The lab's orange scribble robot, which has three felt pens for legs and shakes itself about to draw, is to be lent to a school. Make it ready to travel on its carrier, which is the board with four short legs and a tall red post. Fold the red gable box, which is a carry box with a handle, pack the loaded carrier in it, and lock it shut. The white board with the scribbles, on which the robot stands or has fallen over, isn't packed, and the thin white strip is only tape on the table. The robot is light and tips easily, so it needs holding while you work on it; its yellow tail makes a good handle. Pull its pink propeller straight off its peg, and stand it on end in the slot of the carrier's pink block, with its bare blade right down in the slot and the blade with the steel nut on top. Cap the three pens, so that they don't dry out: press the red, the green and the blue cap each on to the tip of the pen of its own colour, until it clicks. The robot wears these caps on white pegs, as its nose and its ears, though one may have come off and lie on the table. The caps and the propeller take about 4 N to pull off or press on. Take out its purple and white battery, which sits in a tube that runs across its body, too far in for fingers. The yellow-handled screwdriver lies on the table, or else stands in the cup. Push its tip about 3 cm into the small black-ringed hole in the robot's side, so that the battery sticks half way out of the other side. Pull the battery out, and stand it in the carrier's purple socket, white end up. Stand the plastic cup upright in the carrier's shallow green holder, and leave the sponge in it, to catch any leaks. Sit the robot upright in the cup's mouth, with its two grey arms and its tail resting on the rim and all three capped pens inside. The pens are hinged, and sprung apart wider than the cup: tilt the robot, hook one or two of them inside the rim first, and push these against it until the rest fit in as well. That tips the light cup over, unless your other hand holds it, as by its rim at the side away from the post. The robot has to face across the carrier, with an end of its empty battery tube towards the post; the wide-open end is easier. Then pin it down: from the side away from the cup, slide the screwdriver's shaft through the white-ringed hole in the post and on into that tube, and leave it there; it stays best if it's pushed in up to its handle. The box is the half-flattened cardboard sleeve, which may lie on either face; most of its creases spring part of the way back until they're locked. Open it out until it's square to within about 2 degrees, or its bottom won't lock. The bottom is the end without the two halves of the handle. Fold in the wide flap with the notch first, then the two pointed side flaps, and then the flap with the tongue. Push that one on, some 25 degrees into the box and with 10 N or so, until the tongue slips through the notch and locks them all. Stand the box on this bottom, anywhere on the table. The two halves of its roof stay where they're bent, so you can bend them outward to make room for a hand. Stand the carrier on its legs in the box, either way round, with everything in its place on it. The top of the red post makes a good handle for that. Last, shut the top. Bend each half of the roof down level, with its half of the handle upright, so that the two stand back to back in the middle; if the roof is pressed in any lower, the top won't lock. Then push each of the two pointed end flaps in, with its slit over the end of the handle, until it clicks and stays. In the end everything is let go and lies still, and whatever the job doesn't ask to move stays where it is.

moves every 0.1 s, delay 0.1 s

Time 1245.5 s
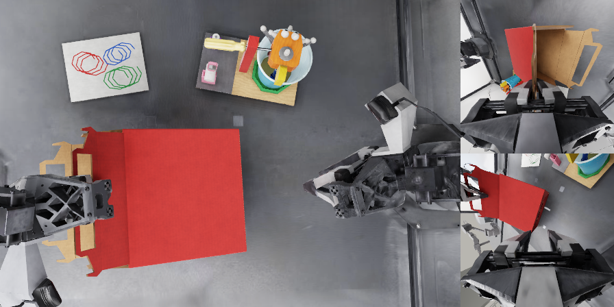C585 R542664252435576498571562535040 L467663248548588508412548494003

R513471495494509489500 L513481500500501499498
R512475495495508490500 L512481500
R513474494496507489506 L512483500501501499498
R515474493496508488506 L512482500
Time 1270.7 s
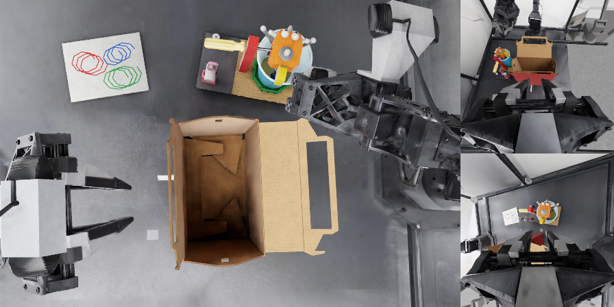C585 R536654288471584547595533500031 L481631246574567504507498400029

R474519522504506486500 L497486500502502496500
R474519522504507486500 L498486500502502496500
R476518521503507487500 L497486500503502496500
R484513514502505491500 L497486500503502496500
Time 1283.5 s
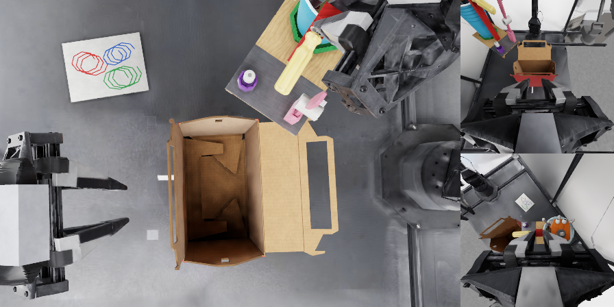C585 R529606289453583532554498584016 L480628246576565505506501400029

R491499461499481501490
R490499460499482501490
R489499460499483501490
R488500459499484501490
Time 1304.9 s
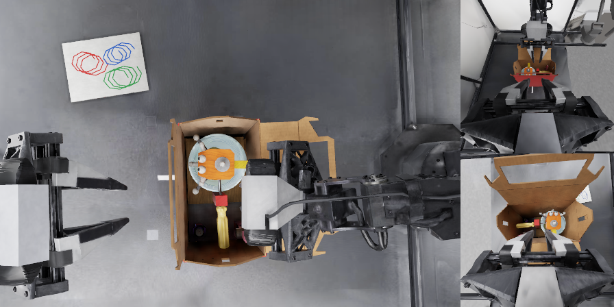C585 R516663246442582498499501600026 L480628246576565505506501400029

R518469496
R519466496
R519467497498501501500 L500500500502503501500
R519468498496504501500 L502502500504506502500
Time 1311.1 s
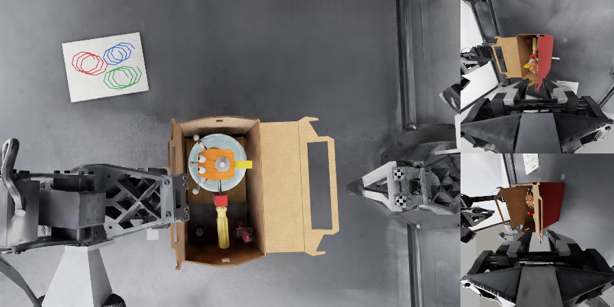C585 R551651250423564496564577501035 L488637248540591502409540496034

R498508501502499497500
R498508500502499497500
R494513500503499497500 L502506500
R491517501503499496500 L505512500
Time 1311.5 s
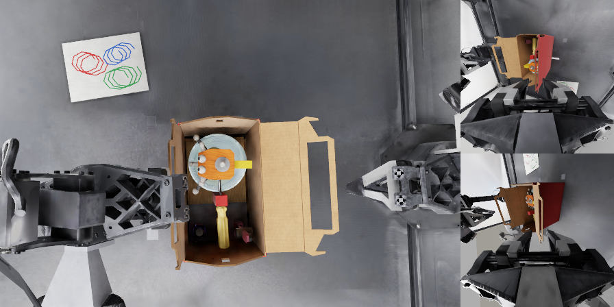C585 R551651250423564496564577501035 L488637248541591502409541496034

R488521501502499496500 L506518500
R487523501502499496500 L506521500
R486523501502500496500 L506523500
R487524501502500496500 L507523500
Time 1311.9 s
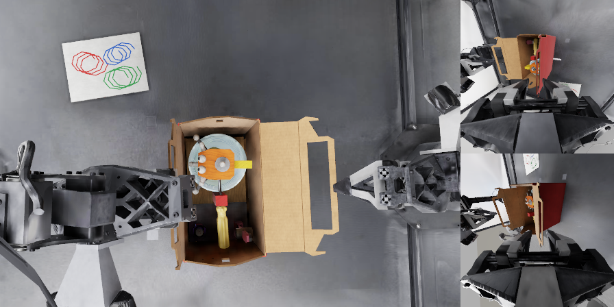C585 R548655250423563497563577501035 L490641248542591502409542496034

R491519501502499495500 L504517500
R496514501502499496500 L501511501
R498511501502499496464 L499507501500501501466
R499510500502499496464 L499506501500501501466
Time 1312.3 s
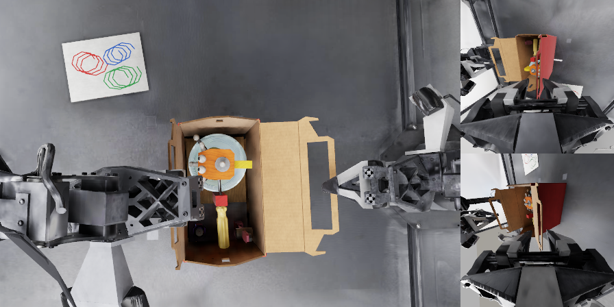C585 R545658250423564497564577500028 L492645247542591502409542497026

R499510500502499496479 L498505501500500501481
R499510501502499496500 L498505502500499501496
R499510501502499496500 L498505502500499501495
R499510500502499496500 L498505502500500502495
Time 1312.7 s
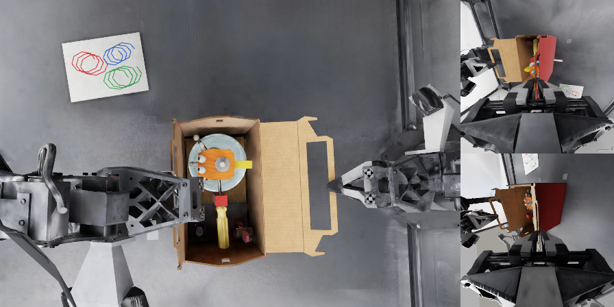C585 R545658250423564497564577501004 L492645247542591501409542497005

R499510501502499496497 L498505502
R499510501502499496497 L498505502
R494502500502499495497 L500506501500499501495
R488494500502500493497 L502508502
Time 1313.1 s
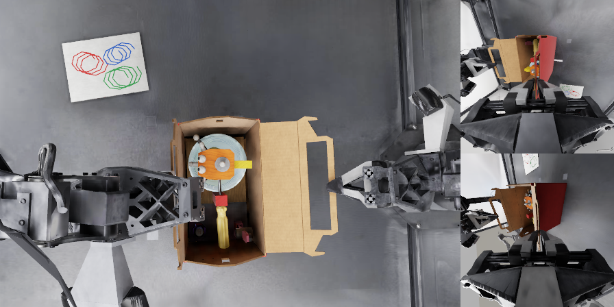C585 R545658250423564497564577501003 L492645247542591501409542497005

R484489500502500492497 L506509501500500499495
R482488500502499492498 L509511502
R481489500502499491498 L513514502
R480492500502499490498 L516516502501499501496
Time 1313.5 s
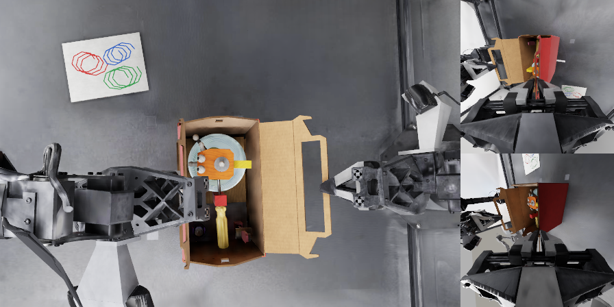C585 R541652250427568497568573502002 L495646247544590501410544497004

R478494500502500490498 L518515501
R477496499502499490498 L518514502500500501500
R476499499502499489498 L517515502
R475501500502499489498 L515515503500500502498
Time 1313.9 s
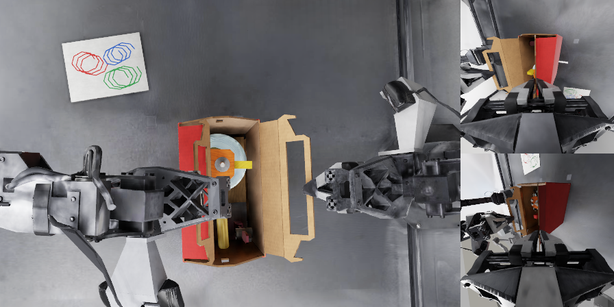C585 R534648249433574498574567502002 L500652247542591502409542497003

R479503500501499490498 L510509501500500502514
R484505500501499492498 L505503501500500500509
R488506500501499493498 L502498502500500499516
R489505500501499493498 L501497502500499499510
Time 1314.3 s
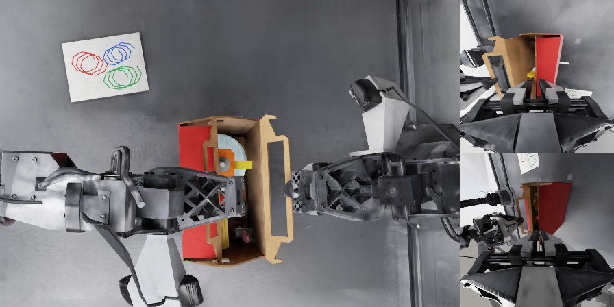C585 R527647249439579498579561502002 L503656247540592501408540497014

R488506500501499492498 L498492502500499499506
R486508500502499491498 L496487502
R486509500502499492498 L492480500
R486510500501499492498 L489474498
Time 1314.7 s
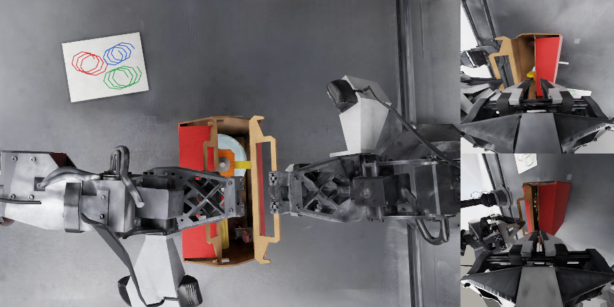C585 R523648249445583498583555502002 L502656247539592501408539497021

R487512500501499492498 L485468492501499497500
R487513500501499492498 L483465486501499496500
R488513500501499492498 L485472477503498494494
R489513500501499492498 L487480471504497493494
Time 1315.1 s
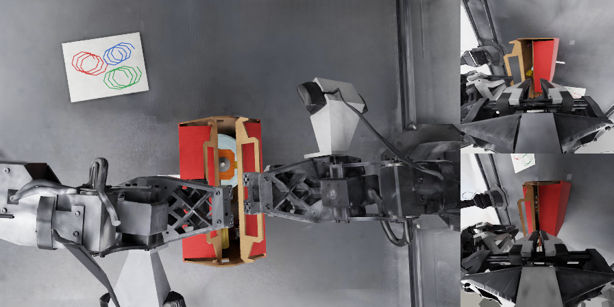C585 R518651249450587498587550502002 L498649244539592503408539497020

R490514500501499492498 L489487465506497492491
R490514500501499492498 L489493463506497492494
R494510500501499494514 L495500466506497493494
R498506500501499496510 L501504471506497493500
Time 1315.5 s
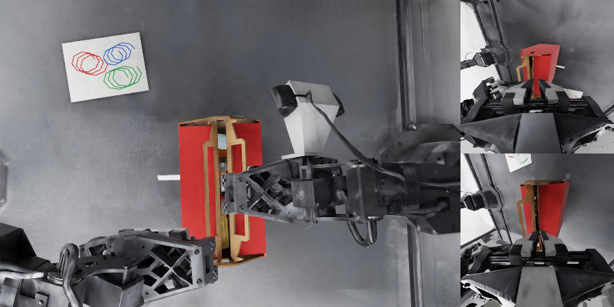C585 R514655249457590498590543502004 L496647231545589510411546496010

R499502500501499498518 L506508474506497493492
R499502500501499499511 L508514474506497494494
R503492500501499499507 L509518477506497495500
R507483500 L508519481506497496500
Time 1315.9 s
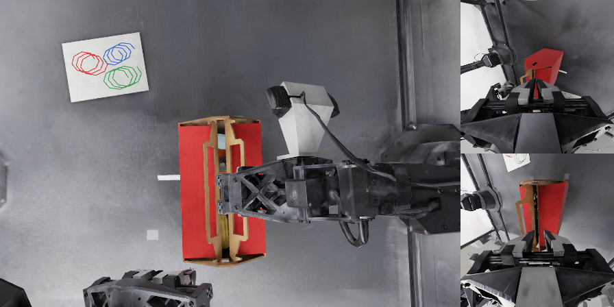C585 R514655249458591498591542502022 L498649221551584518415553495000

R507480501501499497500 L508518488505498496500
R505480500501499495500 L508516491505498496500
R498485500501499488512 L509514494504498497500
R492491499502499483512 L510513496504498497500
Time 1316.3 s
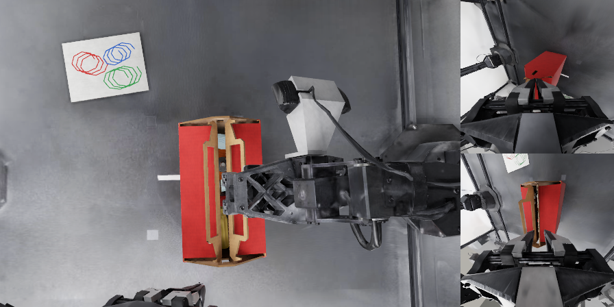C585 R515649249462592498592538502026 L501655216554581523417556496000

R489496499502499481516 L510511498503498497500
R490498499502498483510 L509507500503498497500
R492498500501498485505 L506504499502499497500
R496498500501498491500 L504500499
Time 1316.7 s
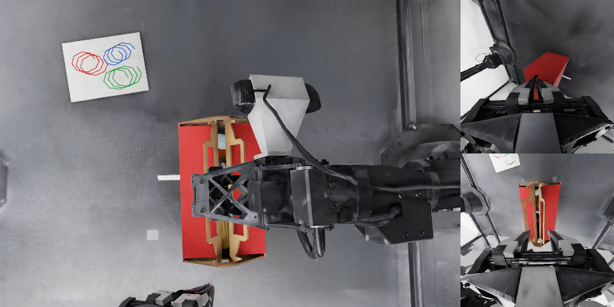C585 R512648249481598500598519503043 L504660215555579527418558496000

R497498500501499491510 L504500499
R495497499501499491510 L504501500501499498500
R495498499501499489505 L506501500501499497500
R495498500501499489500 L506500500501498497500
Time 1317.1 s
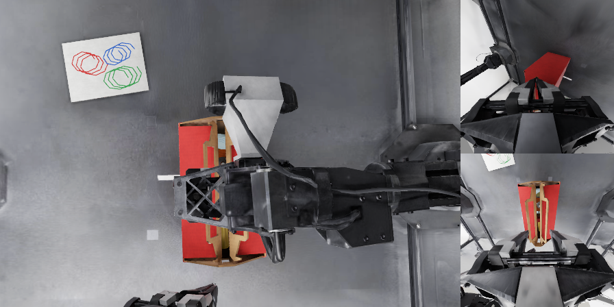C585 R509647248491600500600509503053 L505661214555578528419558497000

R498498500501499492500 L504498499
R501498500500499496500 L502496499
R502498500 L501495500
R502499500 L501494500
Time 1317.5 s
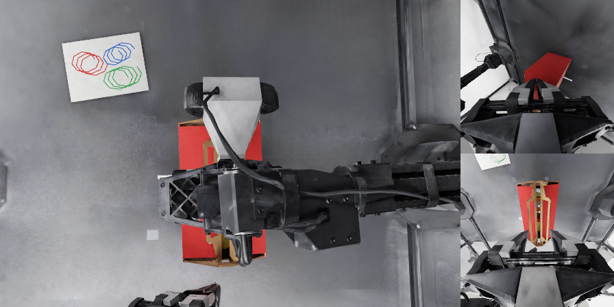C585 R508647248499600500600501503053 L506663214555578530419559497000

R502498500 L501494500
R502498500 L501494500
R502498500 L501494500
R502498500 L501494500
R502498500 L501495501
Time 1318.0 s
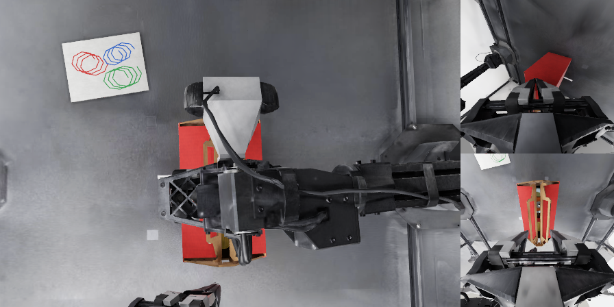C585 R508647248499600500600501503053 L506663214555578530419559497000

R502499500 L501495500
L501495500
L501495500
L501495500
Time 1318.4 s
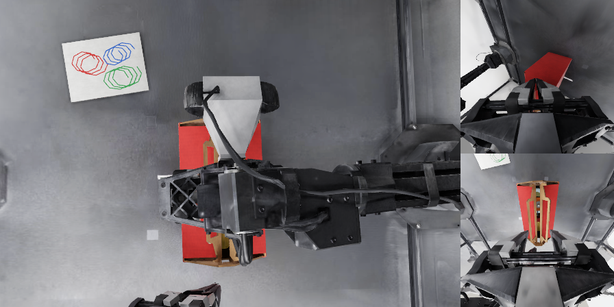C585 R508647248499600500600501504053 L506663214556578530419559497000

L501495500
L501495500
L500496500
L500497500
L500497500
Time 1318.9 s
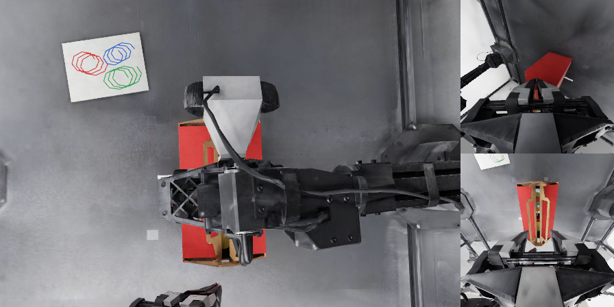C585 R508647248499600500600501504053 L507662214556577530420560496000

L500497500
L500497500
L500497500
L500497500
L500497500
L499498500
L499498500
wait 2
R501500500500500507500
R503501500500500515500
R505500501500501521500
R507500501500501523500
R506504500499501519500
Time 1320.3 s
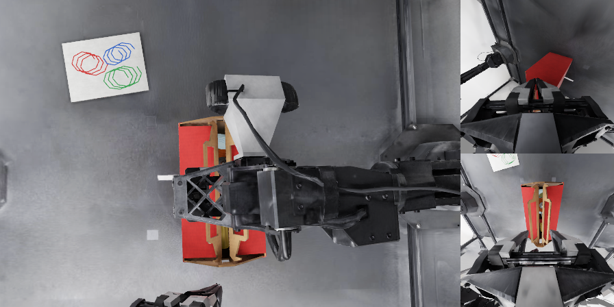C585 R509647249482598500598518504053 L507662214556577530420560496000

R505508499499501514500
R502512499500501510500
R500515499500500507500
R495511498500500503500
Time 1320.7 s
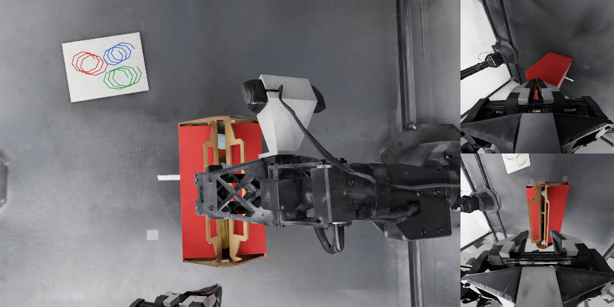C585 R510649249465594500594535502053 L507661214557577530420560496000

R491507498
R490507499500500496500
R487506499500500493500
R491509499500500487500
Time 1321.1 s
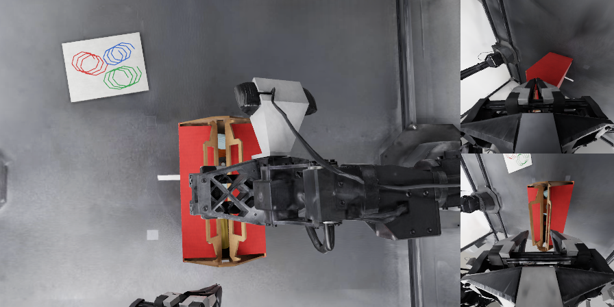C585 R507651249466594500594534502053 L507661214557577530420560496000

R496513499500500483500
R500515500500500482500
R501514501500500482500
R502514500500500485483
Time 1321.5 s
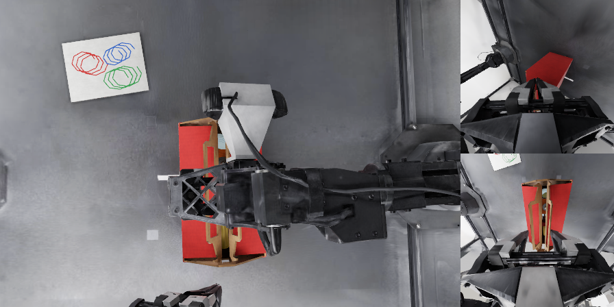C585 R506655248484599500599516503053 L506661214557577530420560496000

R503514500500500488483
R502513501500500492483
R502514501500500495491
R502513501500501497489
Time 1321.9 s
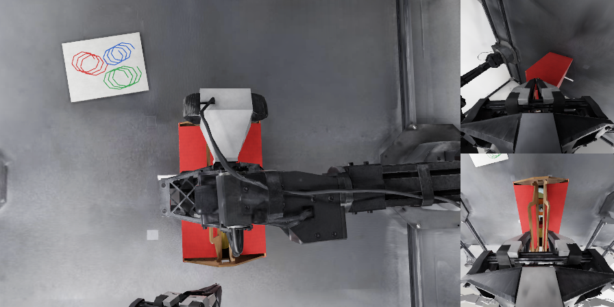C585 R507660248498600500600502503031 L506662214557577530420560496000

R502513501500501498492
R502512501
R502512502
R503512502
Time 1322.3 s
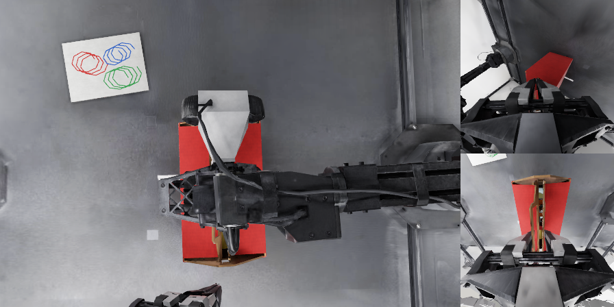C585 R507663248498600500600502504022 L506662214557577530420560496000

R503510502
R503509502
R502509501
R502508502500501499478
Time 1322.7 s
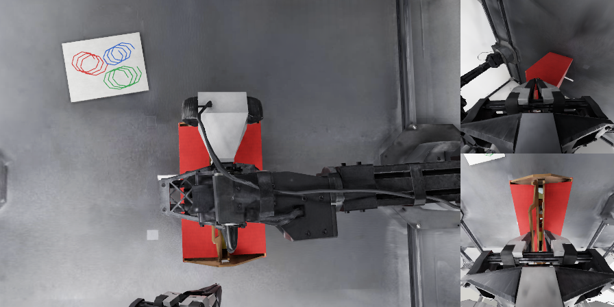C585 R507665248499600500600501504022 L506662214557577530420560496000

R502505501500501499478
R502503501500501499491
R502501501500501500494
R502500501500501500494
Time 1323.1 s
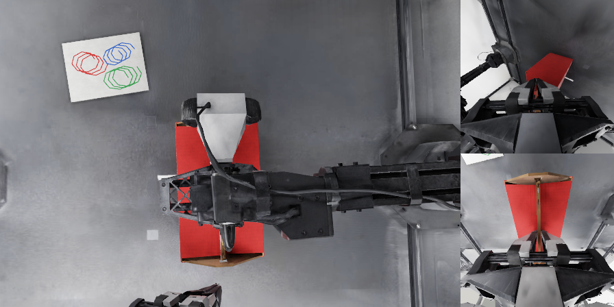C585 R507667248500600500600500503006 L506662214557577530420560496000

R501499501500501500494
R502499501
R502499501
hold
hold
hold
hold
R501499501
hold
hold
hold
R500498501
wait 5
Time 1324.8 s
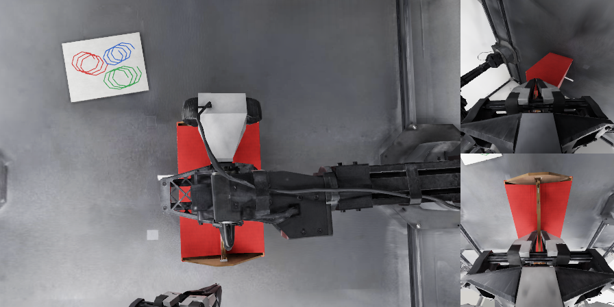C585 R507668248501600500600499503006 L506662214557577530420560496000

R500499501 L500501503
R500500500 L498503505
R500501500 L498502505
L499504506
R500502500 L499504509
R500502500 L499503508
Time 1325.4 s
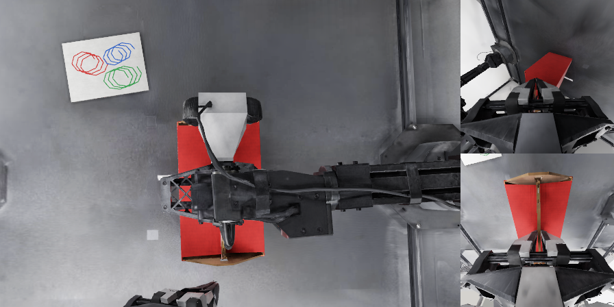C585 R507668249500600500600500503006 L505663215557577530420560497000

R500502500 L500502505
L501501503
L500502502
L500501502
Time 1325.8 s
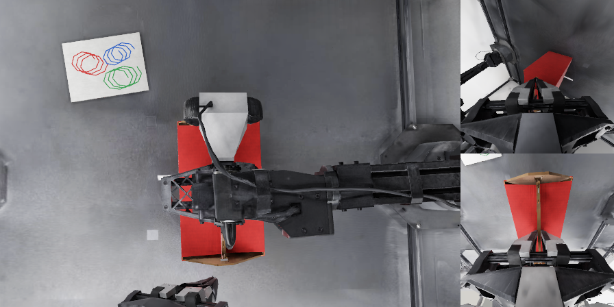C585 R507668249500600500600500503006 L505663216557577530420560496000

hold
hold
L501501502
L501501501
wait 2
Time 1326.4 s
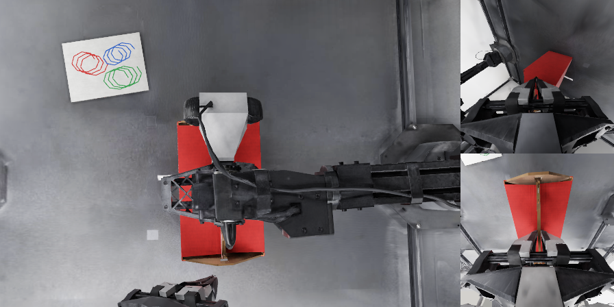C585 R507668249500600500600500503006 L505663217557577530420560496000

hold
L500500503
L501500507
L500500509
L500499509
L500500508
L500500508
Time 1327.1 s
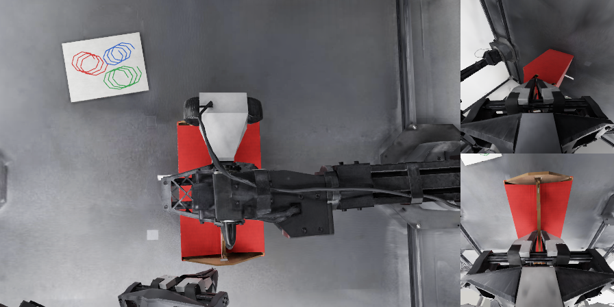C585 R507668249500600500600500503006 L505663220557577530420561496000

L500501508
L500500509
L499500506
L499501507
